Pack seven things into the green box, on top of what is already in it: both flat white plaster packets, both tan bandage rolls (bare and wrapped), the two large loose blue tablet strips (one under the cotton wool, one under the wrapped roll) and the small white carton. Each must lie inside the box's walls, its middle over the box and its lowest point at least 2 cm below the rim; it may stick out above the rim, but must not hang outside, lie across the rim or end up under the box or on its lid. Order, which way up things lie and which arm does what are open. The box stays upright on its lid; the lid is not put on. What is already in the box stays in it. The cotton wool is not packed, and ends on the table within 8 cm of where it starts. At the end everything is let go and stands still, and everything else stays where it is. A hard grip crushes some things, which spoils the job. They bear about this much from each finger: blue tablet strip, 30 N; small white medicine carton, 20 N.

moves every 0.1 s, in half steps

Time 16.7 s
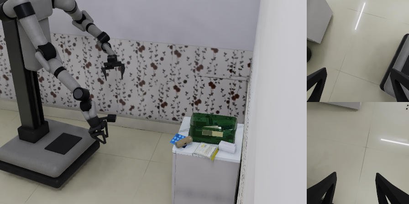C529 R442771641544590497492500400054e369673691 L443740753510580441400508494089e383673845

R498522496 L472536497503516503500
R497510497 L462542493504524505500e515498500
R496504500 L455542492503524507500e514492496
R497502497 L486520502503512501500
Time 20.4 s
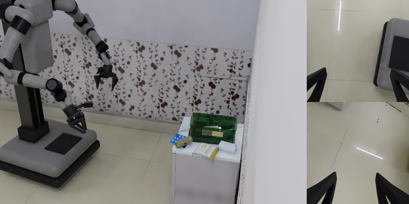C529 R418751634553583482511472405054e317684673 L429753750488582444402501522089e386676843

R443524642515474513500e438480488
R438522644517474514500e442478489
R432518640517476514500e449476490
R429516635517478514500e457476491
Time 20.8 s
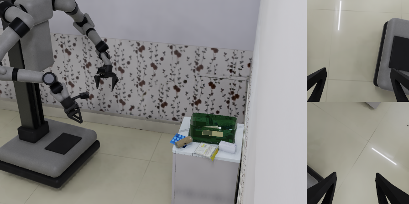C529 R407753664548588502530485406054e306679671 L429753750488582444402501522089e386676843

R432512623517482514500e465476491
R436508606515484513500e473480493
R446502584513486509500e478482495
R457502561510492508500e485488496
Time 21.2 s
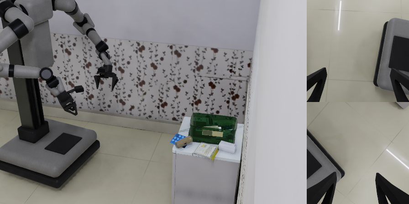C529 R397754684541590516541498409054e301675669 L429753750488582444402501522089e386676843

R473504536505496506500e492494497
R488502517e497500499
R495502504
R496502502
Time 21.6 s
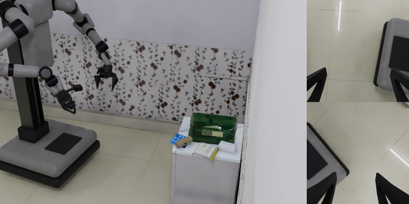C529 R395754687539590518542500409054e300674669 L429753750488582444402501522089e386676843

R496502502
R496502502
R496502502
R498504501
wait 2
B505500500
B510500500
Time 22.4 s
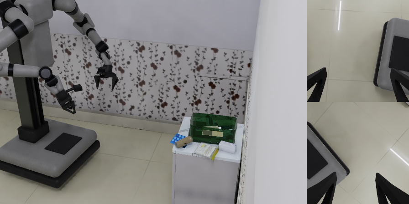C529 R394754687539590518542500409054e301674669 L429753750488582444402501522089e386676843

B515500501
B518501501
B519501500
B519501500
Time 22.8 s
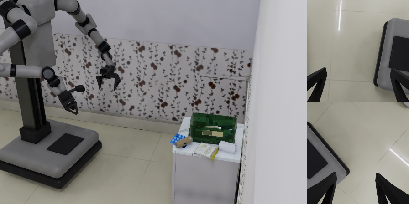C529 R398754685539590518542500409054e304674667 L433753749488582444402501522089e390676841

B519501500
B519501501
B519501501
B519501500
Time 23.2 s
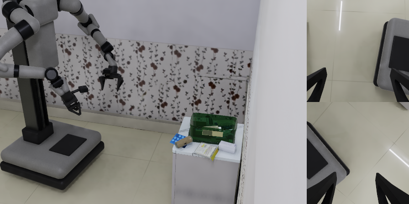C529 R403754683539590518542500409054e309674665 L437753747488582444402501522089e394676839

B519501500
B519501500
B519501501
B519501501
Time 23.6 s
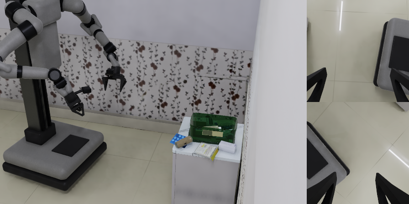C529 R407754682539590518542500409054e313674663 L442753745488582444402501522089e399676837

B519502500
B519502500
B519502501
B519501501
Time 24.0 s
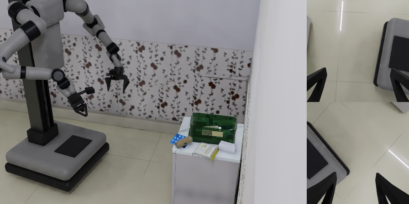C529 R412754680539590518542500409054e318674662 L446753743488582444402501522089e403676836

B519501501
B519501501
B520501501
B520501500
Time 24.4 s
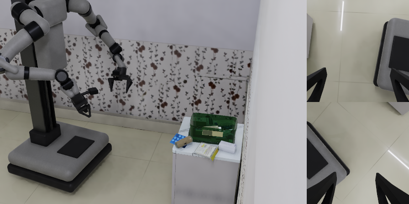C529 R416754678539590518542500409054e322674660 L451753741488582444402501521089e407676834

B520501500
B519501501
B519502501
B519502500
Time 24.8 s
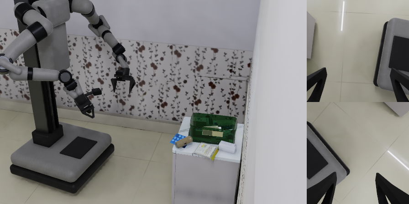C529 R421754676539590518543500409054e327674658 L455753739488582444402501521089e412676832

B519502500
B519501501
B519501501
B519501501
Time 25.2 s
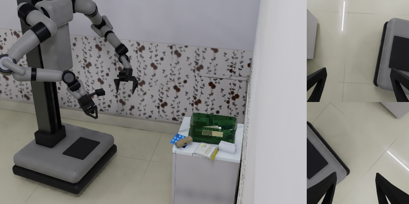C529 R425754674539590518543500410054e332674656 L460753738489582444402501521089e416676830

B519501501
B519501500
B519501500
B519502501
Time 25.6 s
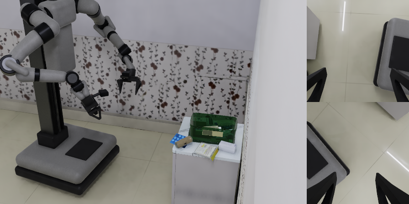C529 R430754673539590518543500410054e336674654 L464753736489582444402501521089e421676828

B519502501
B519502501
B519501501
B519501500
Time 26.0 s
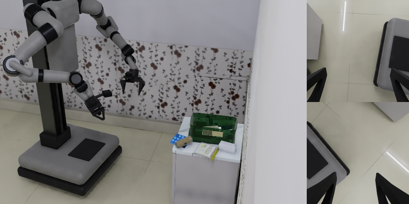C529 R435754671539590518543500410054e341674652 L469753734489582444402501521089e425676827

B519501500
B520501501
B520501501
B520501500
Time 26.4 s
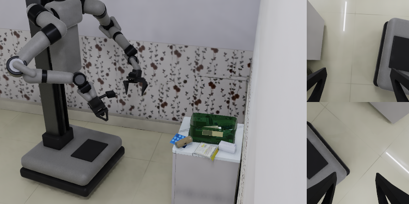C529 R439754669539590518543500410054e345674650 L474753732489582444402501521089e430676825

B519501500
B519502501
B519502501
B519502501
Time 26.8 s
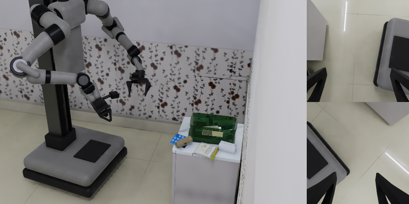C529 R444754667539590518543500410054e350674648 L478753731489582444402501521089e434676823

B519501501
B519501501
B519501500
B519501500
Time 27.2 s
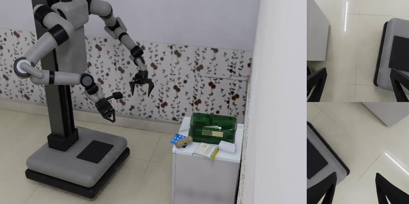C529 R448754665539590518543500410054e355674646 L483753729489582444402501521089e438676821

B519501500
B519501501
B519502501
B519502501
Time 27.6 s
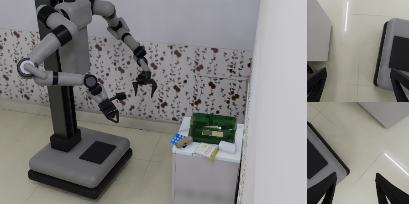C529 R453754664539590518543500410054e359674644 L487753727489582444402501520089e443676819

B519502501
B519501500
B519501500
B519501501
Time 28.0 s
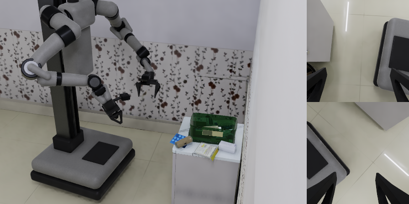C529 R458754662538590518543500410054e364674643 L492753725489582444402501520089e447676818

B520501501
B520501500
B520501501
B519501501
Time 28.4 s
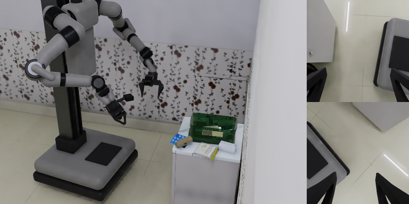C529 R462754660538590518543500410054e369674641 L496753724489582444402501520089e452676816

B519502500
B519502500
B519502501
B519501501
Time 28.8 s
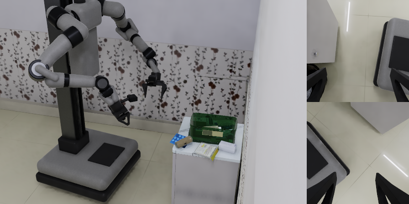C529 R467754658538590518544500410054e373674639 L501753722489582444402501520089e456676814

B519501501
B519501500
B519501500
B519501501
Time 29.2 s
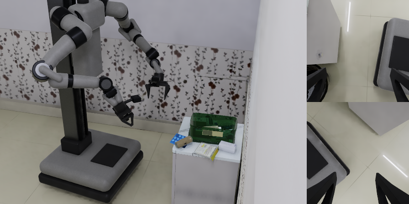C529 R471754657538590518544500410054e378674637 L505753720489582444402501520089e461676812

B519501501
B519502501
B519502500
B519502500
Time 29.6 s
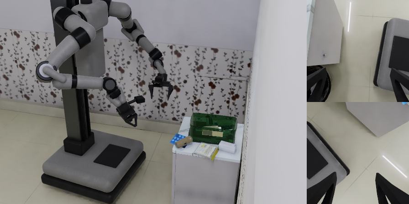C529 R476754655538590519544500410054e382674635 L510753719489582444402501520089e465676811

B519501501
B520501501
B520501501
B520501500
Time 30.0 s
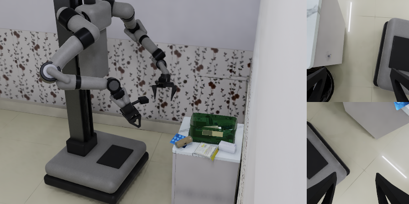C529 R481754653538590519544500410054e387674633 L514753717489582444402501520089e469676809

B519501500
B519501501
B519502501
B519502501
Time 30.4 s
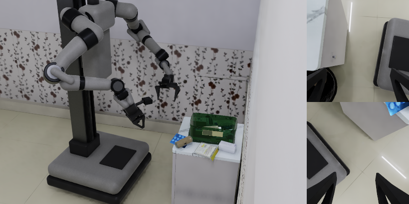C529 R485754651538590519544500410054e392674631 L519753715489582444402501520089e474676807

B519502501
B519501500
B519501500
B519501501
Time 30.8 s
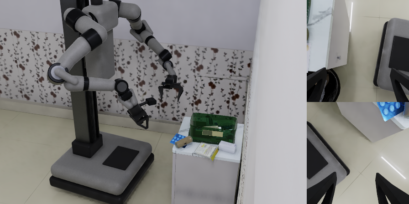C529 R490754650538590519544500410054e396674630 L523753714489582444402501520089e478676805

B519501501
B519501501
B519501500
B519501500
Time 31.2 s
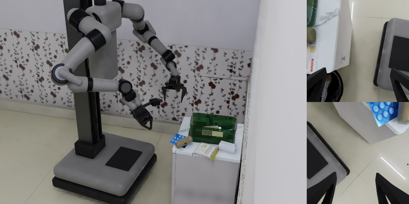C529 R494754648538590519544500410054e401674628 L528753712490582444402501519089e483676804

B519502501
B519502501
B519502501
B519501500
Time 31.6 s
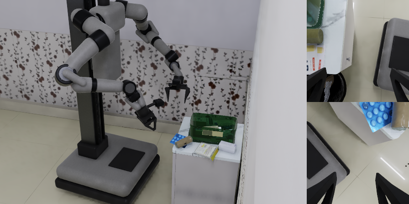C529 R499754646538590519544500410054e406674626 L532753710490582444402501519089e487676802

B520501500
B520501501
B520501501
B519501500
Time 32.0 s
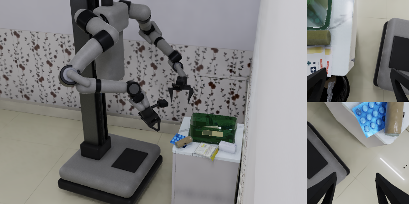C529 R504754644538590519544500410054e410674624 L537753708490582444402501519089e492676800

B519501501
B519502501
B519502501
B519502500
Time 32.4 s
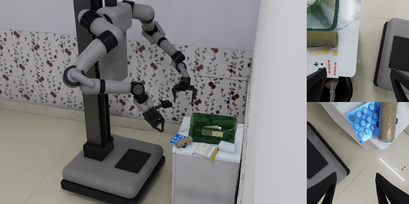C529 R508754643538590519545500410054e415674622 L542753707490582444402501519089e496676798

B519501500
B519501500
B519501501
B519501501
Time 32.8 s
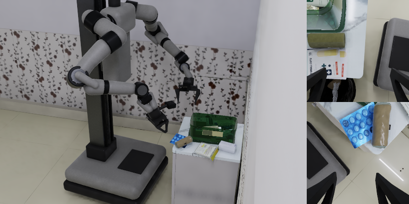C529 R513754641538590519545500410054e420674620 L546753705490582444402501519089e501676797

B519501501
B519501501
B519501500
B519502500
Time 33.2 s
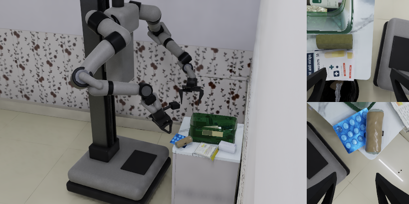C529 R518754639538590519545500411054e424674619 L551753703490582444402501519089e505676795

B519502501
B519502501
B520501500
B520501500
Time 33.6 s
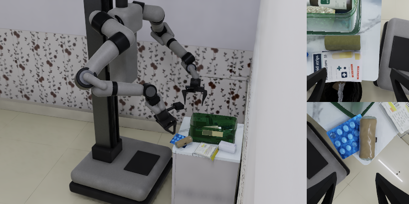C529 R522754638538590519545500411054e429674617 L555753702490582444402501519089e509676793

B520501501
B519501501
B514501500
B509501500
